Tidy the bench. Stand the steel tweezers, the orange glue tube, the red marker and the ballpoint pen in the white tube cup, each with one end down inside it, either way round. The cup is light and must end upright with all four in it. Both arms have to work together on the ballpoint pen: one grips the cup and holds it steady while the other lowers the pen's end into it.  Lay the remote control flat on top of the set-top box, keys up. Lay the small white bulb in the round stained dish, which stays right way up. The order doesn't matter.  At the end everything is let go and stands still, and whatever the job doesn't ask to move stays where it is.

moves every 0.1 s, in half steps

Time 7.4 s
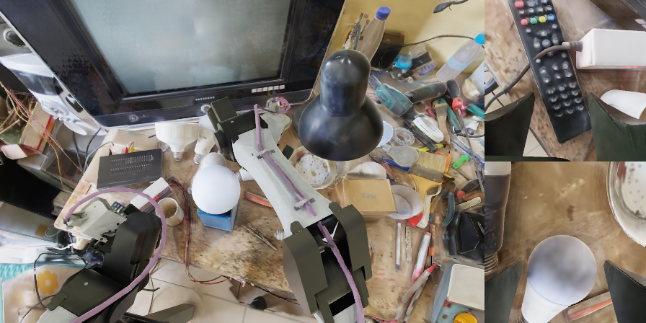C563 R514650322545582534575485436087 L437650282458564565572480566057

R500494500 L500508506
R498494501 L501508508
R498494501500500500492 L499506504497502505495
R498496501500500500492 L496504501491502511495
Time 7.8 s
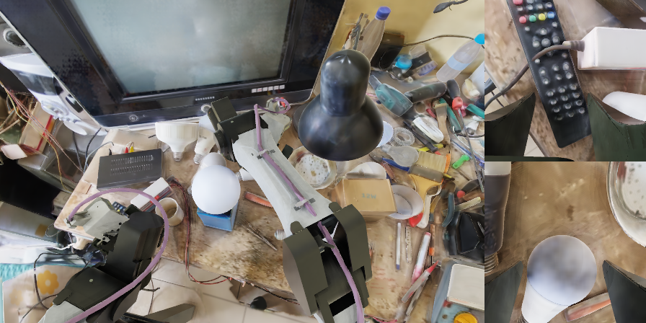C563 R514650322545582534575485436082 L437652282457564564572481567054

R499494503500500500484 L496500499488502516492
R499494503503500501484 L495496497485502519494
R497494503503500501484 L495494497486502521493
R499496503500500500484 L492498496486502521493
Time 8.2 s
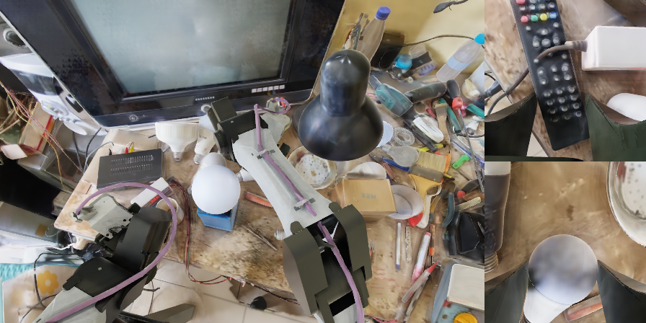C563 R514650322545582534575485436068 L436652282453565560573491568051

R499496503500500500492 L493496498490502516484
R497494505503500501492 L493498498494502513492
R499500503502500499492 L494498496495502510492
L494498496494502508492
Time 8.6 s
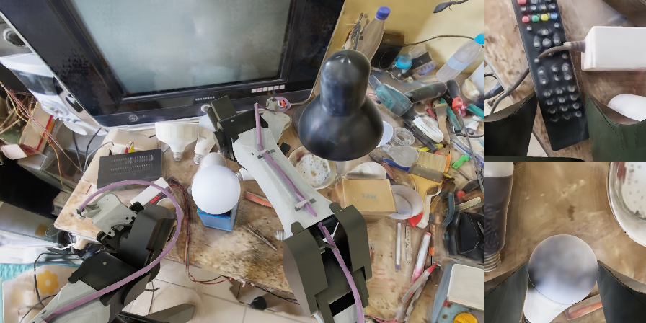C563 R514650323545582534575486436068 L436652282451565558573494568050

L494498496494502508490
L495500497496504508490
L496500499496504506490
L496500499497502505490
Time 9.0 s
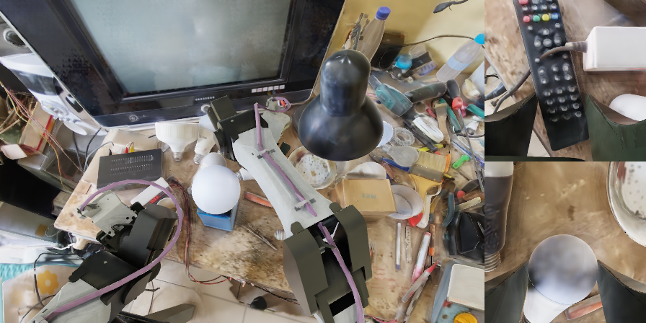C563 R514650323545582534575486436068 L436652281450564558573496568050

hold
hold
hold
hold
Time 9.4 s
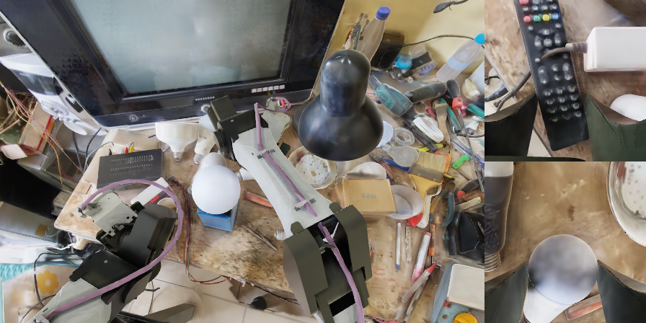C563 R514650323545582534575486436068 L436652281450564558574497568050

R504494499500498500490 L501500497498512501490
R504486501499498503490 L503500495498520501490
R504478501499496503490 L508504487496530501490
R504470501497494505490 L515504487499532496490
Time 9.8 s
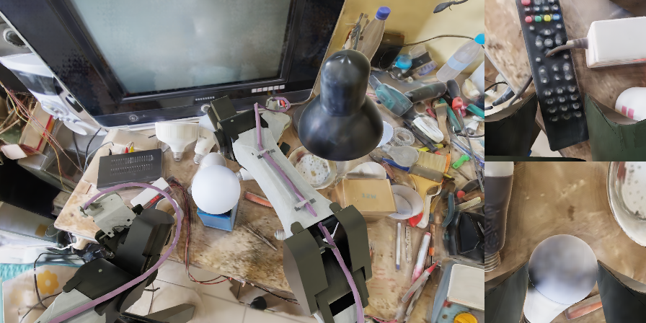C563 R514650322545583534576485436068 L435651280453563561580501560050

R503456503499494504490 L524504484498532494490
R502440506502496506490 L530504482498530494490
R497444509504496507490 L535504478499522492490
R497458509504498507490 L541504476501514491490
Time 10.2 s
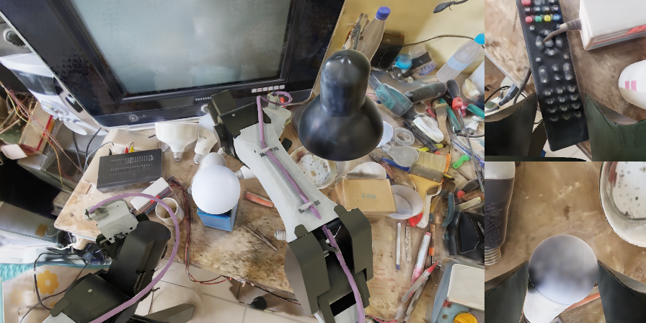C563 R515645322545583534577484438068 L438651276460564566588505548050

R498472507504498507490 L539504479503506489490
R499478504502498506490 L535502484506498486490
R501480502502498506490 L527500493507494483490
R499480504502500506490 L525500498506494481490
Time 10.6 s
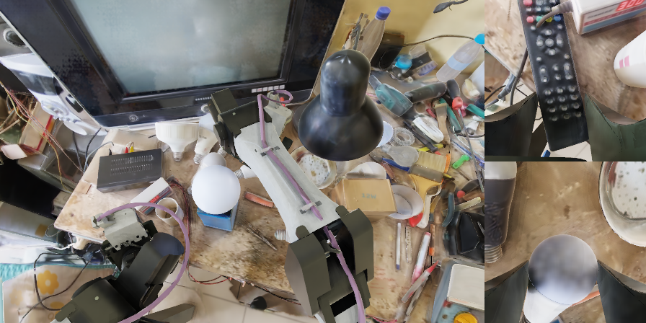C563 R515644322544583534577485438068 L440651274461562568589506546049

R501480502 L521502501505496482490
R499486504 L522502503503496482490
R499492503 L520502502503498482490
R498496501 L520502502501498483490
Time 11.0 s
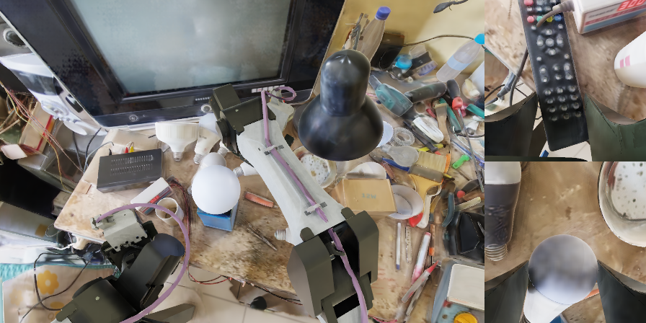C563 R515642323542584535577487438067 L440651274461562568588505547049

L519502500501498485490
L517500501502500487490
L515500501501500489490
L513500502499502492490
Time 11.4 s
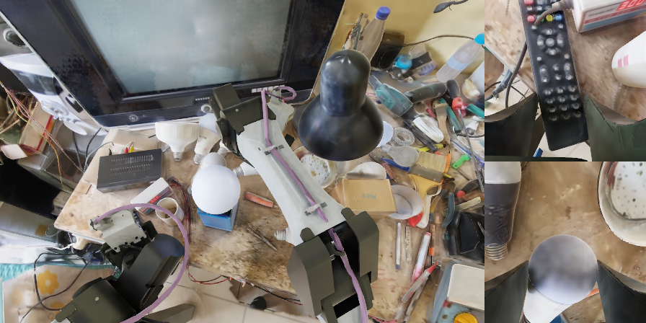C563 R515642323542584535577487438067 L441651274462563568588501548049

L511500503500502494490
L509500501
L509500501
L507500502
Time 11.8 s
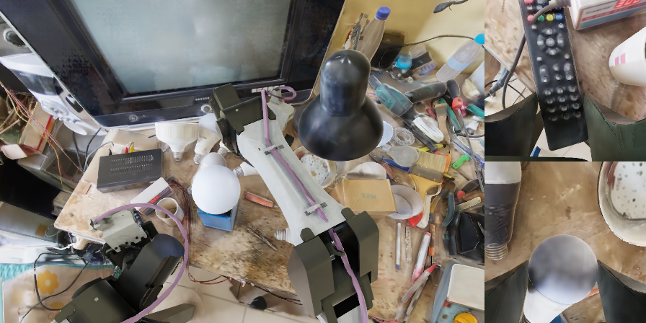C563 R515642323542584535577487438067 L442651274463564568588500548049

L503498503
hold
hold
hold
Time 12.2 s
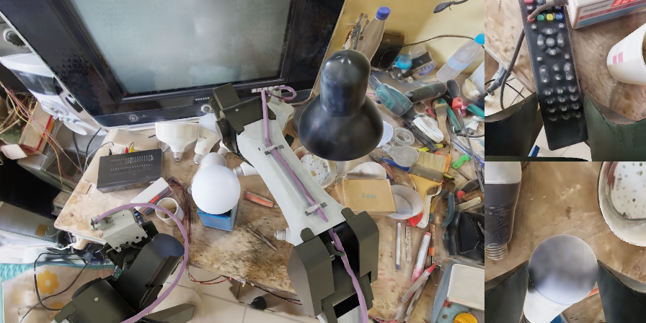C563 R515642323542584535577487438067 L442651274464564568588499547049

hold
hold
hold
L496498501
L496498501501500502514
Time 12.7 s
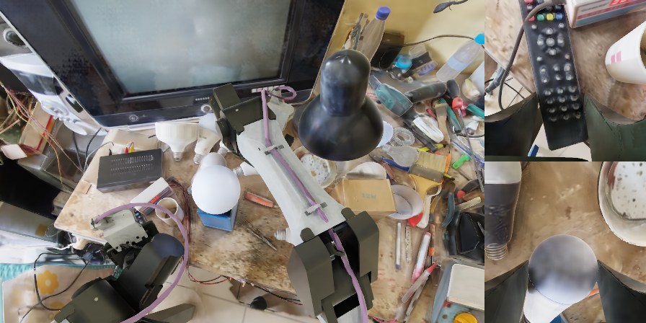C563 R515642323542584535577487438067 L443652274465565568588498547050

L496498501501500502510
L496498501501498504506
L492494502504498505500
L490494503504496505500
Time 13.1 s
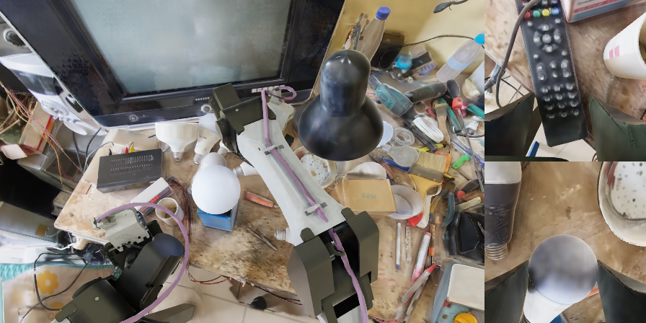C563 R515642323542584535577487438067 L444652273467566567589498546058

L490492503504496505500
L490494503504484505500
L494496502501474504500
L497496503503464501500
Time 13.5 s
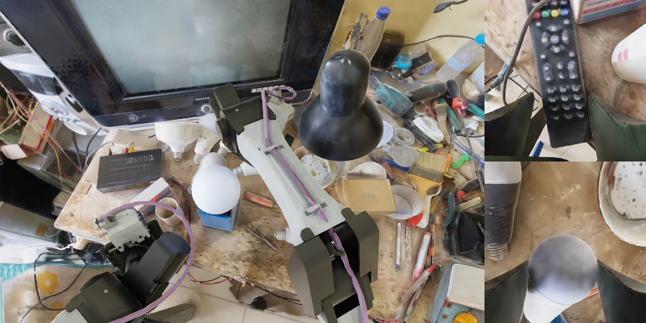C563 R515642323542584535577487438067 L442653273461566564587503549058

L500492506506458498500
L502490508511468494500
L506490511513480494500
L502492508511488494492
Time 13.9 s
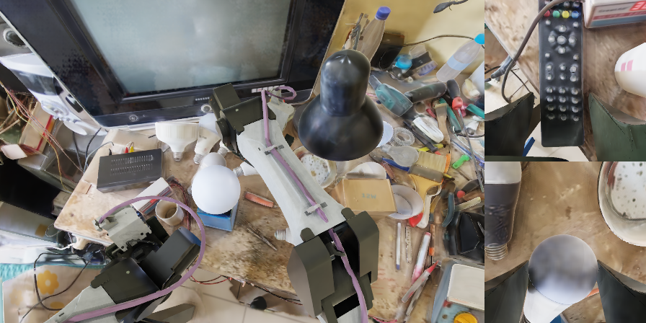C563 R515642323542584535577487438067 L442652273451565558578503562056

L501494504506492498492
L501494502504496499484
L501494504504498499484
L501496502502498499484
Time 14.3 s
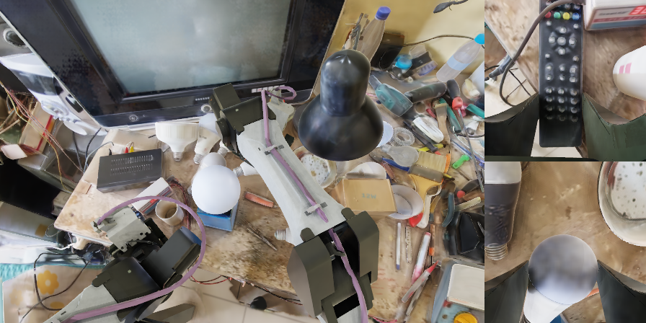C563 R515642323542584535577487438067 L442652273451565558577502564044

L501496502502498499484
L501496502502500499492
L501498502500500500492
L498498501500500500492
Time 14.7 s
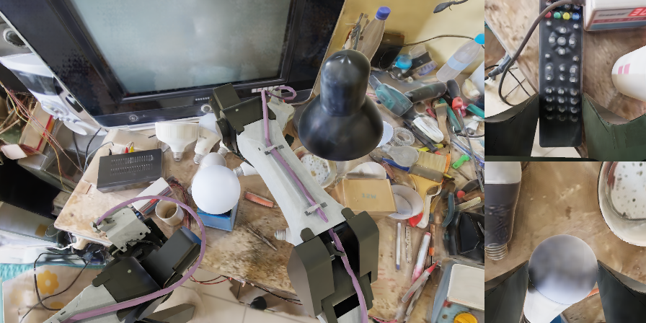C563 R515642323542584535577487438067 L443652273451565558577501564044

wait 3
R499498503509500503490 L504498494
R498494507517500507490 L510496491
R502492499525500513490 L518496486
R506492494531500517490 L525496481
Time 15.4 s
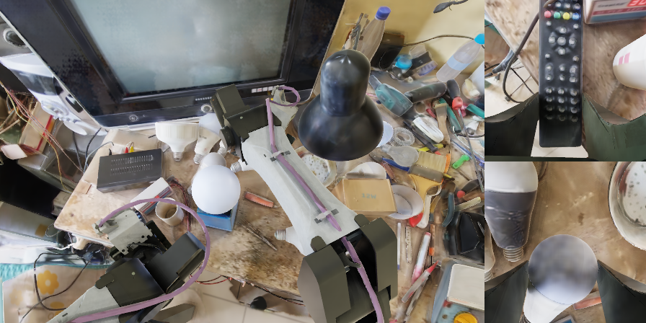C563 R513640326537580547578502437067 L444651271451565558578504562044

R509500482531498519490 L529500478505496496490
R512510477530498520490 L531500478506494494490
R514520472528496520490 L529502480508492493490
R514528470526494521490 L529502480508490491490
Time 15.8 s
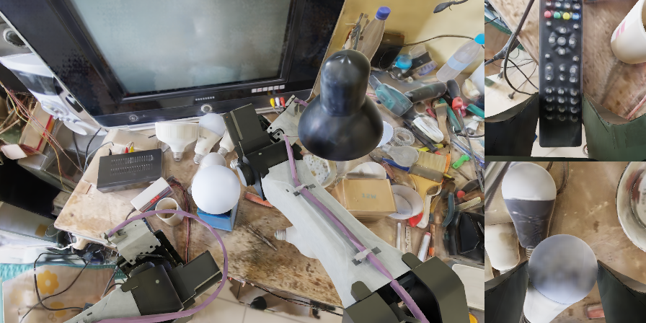C563 R513637326526569567576528442067 L448650266451564559579505561044

R513530468526490521490 L524502484506490492490
R511528469526488521490 L518500486506490492490
R509526470524484522490 L513478489502492493490
R507524470524482522490 L511458490500492494490
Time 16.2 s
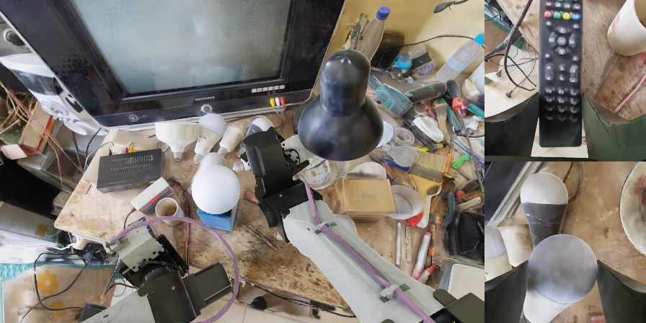C563 R515636325515554583573551454067 L450647264449563559578504563044

R505520475523476520490 L508422499500492494490
R503518476523474518490 L504398507501492491490
R502514480521468514490 L491406532500480487490
R500512481523462512490 L475424554498466486490
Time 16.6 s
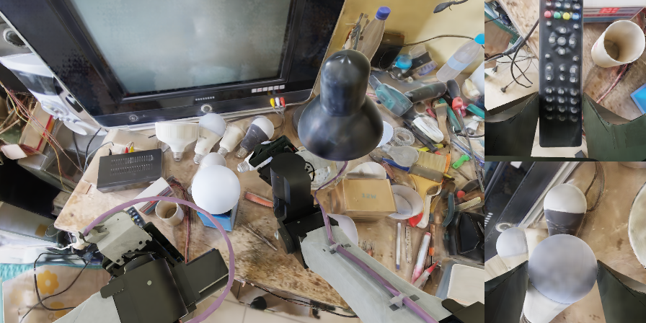C563 R517632325501535594569567474067 L451630268448564556572497570044

R504508486520456508490 L460452565492464494490
R506508487516450503490 L459472568489468499490
R515512489510444497490 L461492574486470502490
R521520487503438491490 L463502581488470502490
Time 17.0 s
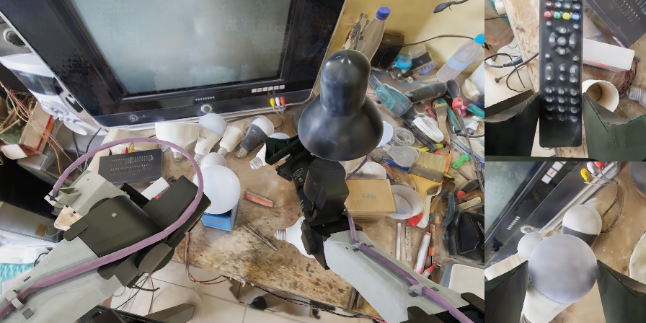C563 R523627327485521596570571496067 L444624282438566542553496585044

R527532487496436487490 L463510588490470501490
R528530489491436486490 L462516590490470501490
R528526497489442485490 L462524596492466501490
R532522500486446483490 L463530600494462500490
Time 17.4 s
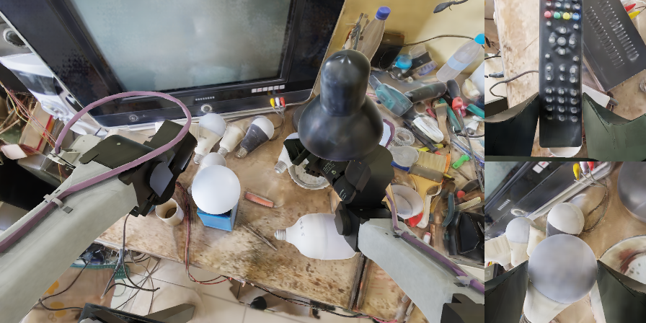C563 R534628328466529589575566507067 L437625298430566527535500593044

R530528503483454480490 L467536607496458501490
R529530505484462476490 L470538609498454501490
R521532506485468473490 L472548602501450502490
R521536506486474469490 L472556595505450503490
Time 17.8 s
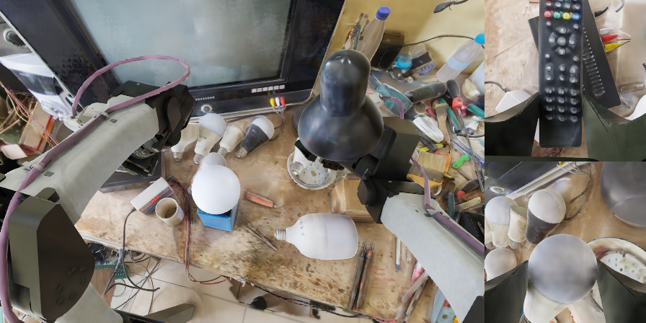C563 R540629329459544580580559509067 L434629314425565510517504599044

R521542506483478466490 L482546561507464502490
R525546505481480462490 L488530529508476499490
R527552504480484458490 L494512506506488498490
R524556503480484456490 L494508502504492499490
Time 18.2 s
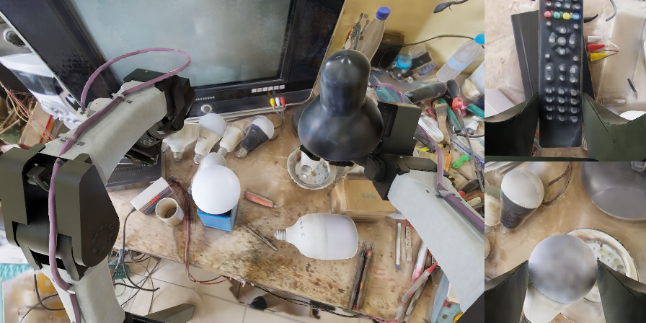C563 R544632328463561570589544509067 L432633322423564502503501600044

R516550505488488468490 L493514498499494498490
R504542507494490483490 L493514498499494498490
R495536504496492493490 L493512498
R490534503494492500490 L497512497
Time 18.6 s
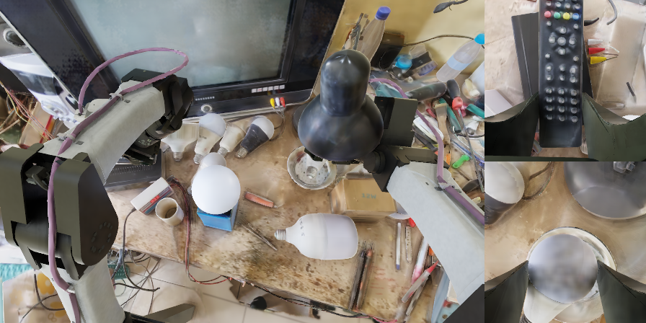C563 R547634328470567568594531510067 L431634322423564501501500600044

R488534502494494502490 L501512497
R487536500493494504490 L501508497
R487530498495494504490 L501506497
R489516499497494503490
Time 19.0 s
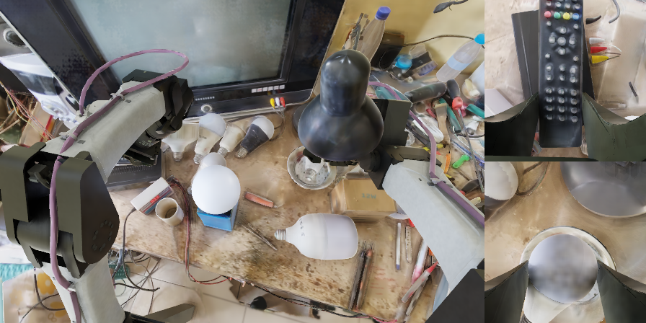C563 R547638328470570565594531511067 L431635322424564500500500600044

R489504499
R492500501
R496498499
hold
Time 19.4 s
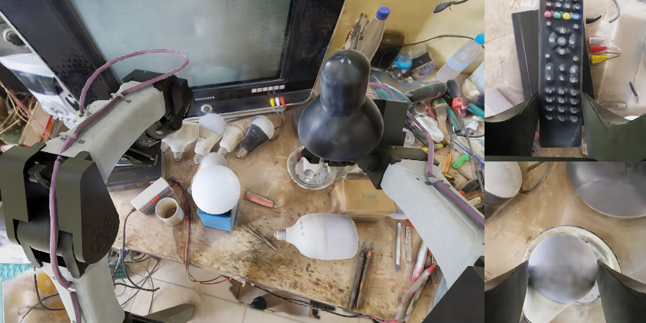C563 R546638328467569564594532512067 L431635322424565500500500600044

hold
hold
hold
R501512502 L497512497
R501522502 L494520496498502501490
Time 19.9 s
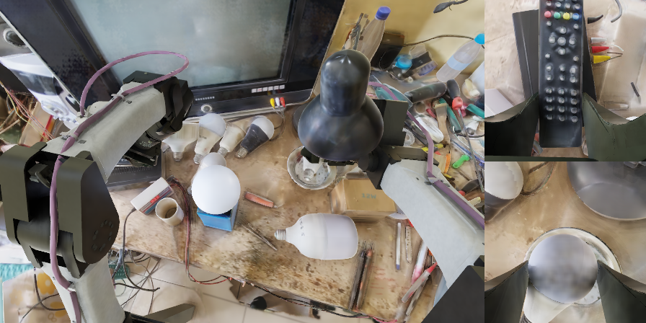C563 R546638329467568565594532513067 L431636322424565500500501600044

R501532497 L494522496
R499534490 L494514496
R499536484494502500490 L495510497
R498538482492502501490 L497510497
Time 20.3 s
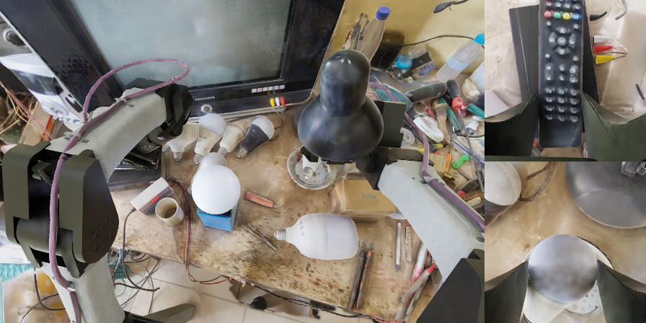C563 R546640331467567567594532514067 L431639321424565500500500600044

R498540480492502501490 L497514497
R498536482492502501490 L497510499
R498532482490502501490 L497510499
R498528482492502501490 L497510499
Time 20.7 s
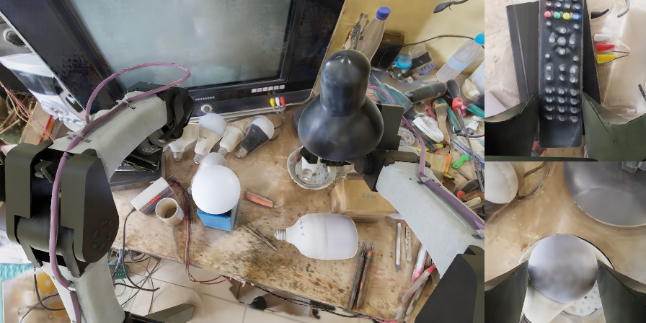C563 R546641330467567567594532514067 L431641321424565500500500600044

R498524482492502501490 L497508497
R498522482492502501490 L497504497
R499522484492502501490
R499520485494502500490
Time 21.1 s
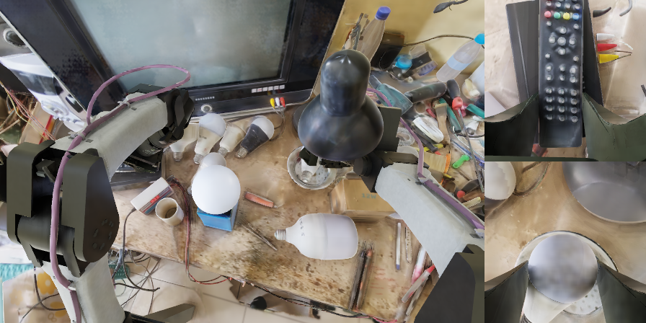C563 R546643329467568566594532513067 L431642321424565500500501600044

R501514489
R502508493
hold
hold
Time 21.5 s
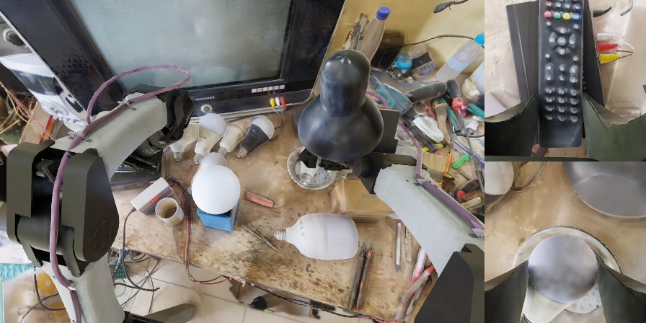C563 R545644328467569565594533513067 L431642321424565499501502600044

R502502499500502500514 L501498502501502502514
R502502499500502500510 L498498501501500502512
R502500499500500500507 L500498500501500502509
R501496504
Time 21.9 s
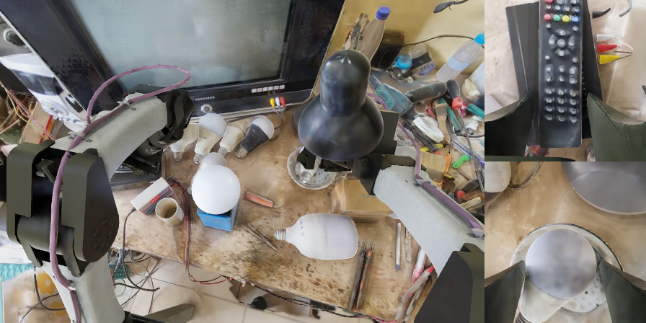C563 R546645328468569564594533512077 L430642321423564500501502600055

R501494504
R501494504
R503484497 L507496502
R508472491 L513490502
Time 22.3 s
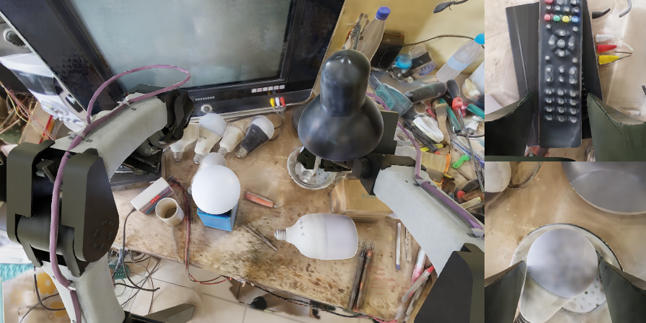C563 R546645327467570564594533512077 L430642321423564500501502600055

R512442484505502509500 L520484504
R513412481509504516500 L525478507
R512376484516506531500 L526474510505500496500
R512360486518508543500 L526472508506502494500
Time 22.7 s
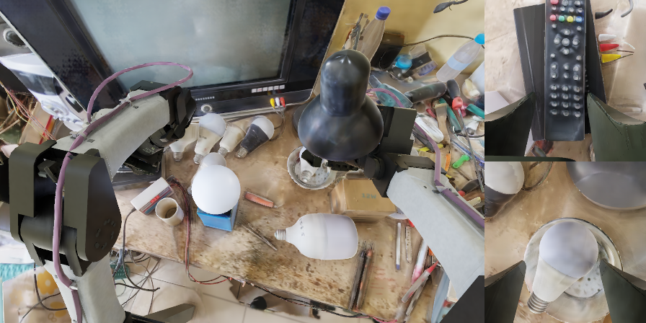C563 R547638326465567566592537511077 L431640320423563498501504600055

R515358470516510549500 L518470505506502492500
R519358456514510550500 L513462500505502488500
R537384427512514532492 L506452494505504484500
R556410406509516514492 L501440491508506480500
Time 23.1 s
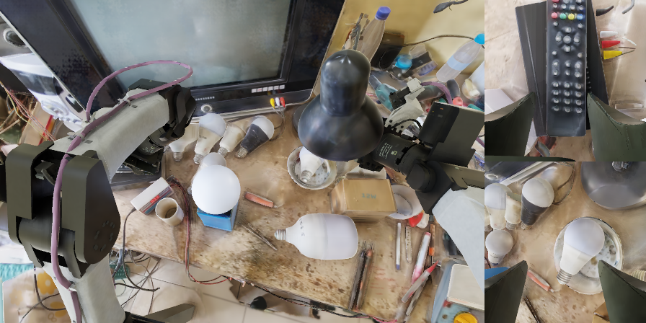C563 R554618319460553575583555505072 L432638319424565499502505600055

R567456390501520491484 L490432482510508478500
R574488390500520473484 L481436475505508477500
R576516389495518459484 L481446462500514473500
R583530391493520452488 L488452458498518467500
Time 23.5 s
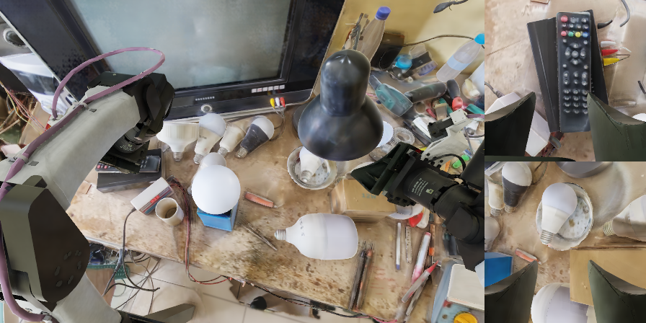C563 R563616303472558576587549495052 L428630316430571503505501600055

R584538389492520450484 L507464449491524461500
R583540385492522448486 L526472450490530455500
R582550389494524449484 L552490454485532452505
R584558395497526451488 L568498457481532449505
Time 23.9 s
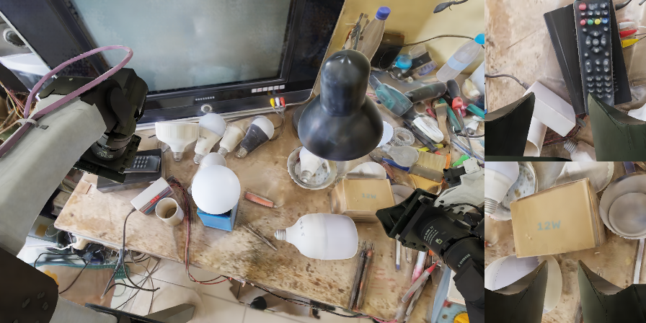C563 R574624284495565575594528482031 L428627309444583505515504599057

R584574408497528451493 L579504460481528447506
R580584415495530451500 L585504456480526445500
R572594422492528454500 L585500451482524445505
R566600426488528458500 L585496450487524445500
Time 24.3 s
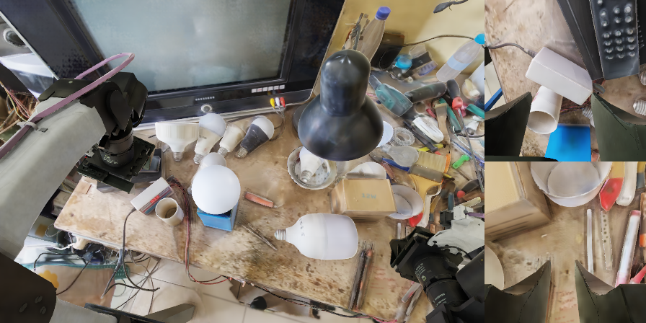C563 R585639272522563575594506467024 L438630304465594500528510595063

R548566447489520472500 L574494451488526445500
R528534464489512485500 L564492452488526445500
R520506485495506491500 L555490457488528445500
R514500491498504492500 L550490461488528445500
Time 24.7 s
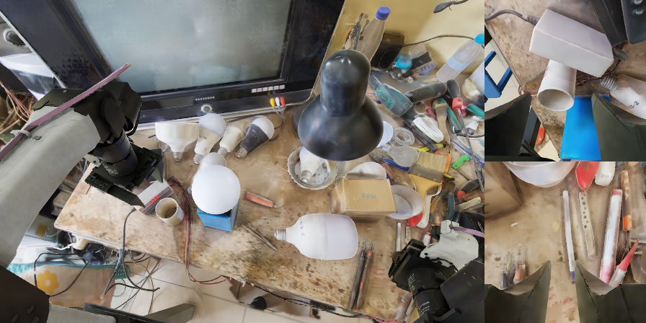C563 R590647266533562571592495461024 L447632296490599493543511590065

R510502493 L550498465491528446500
R510502493 L550508465493528446500
R506500494 L541504476497520457500
R505500496 L532494490501512470500
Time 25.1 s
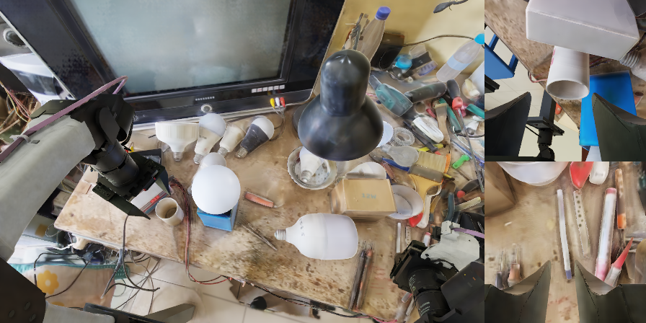C563 R591647266535562570591493460024 L450635291508599486553508584065

L523488499505506482500
L519488500504504486500
L515490501503502489500
L513490502503502491500
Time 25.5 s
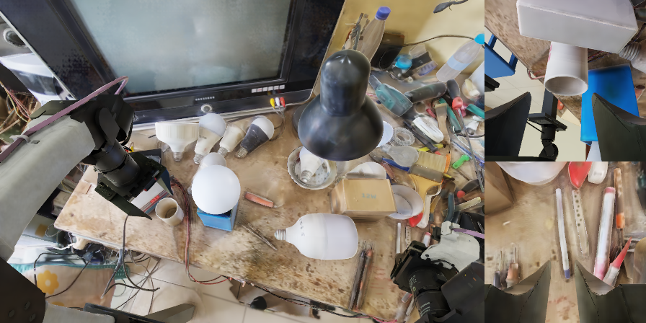C563 R591647265536563569591492460024 L452634291512598486556505583065

L511490501504500492500
L507492502503500495500
L503494501
L501494502
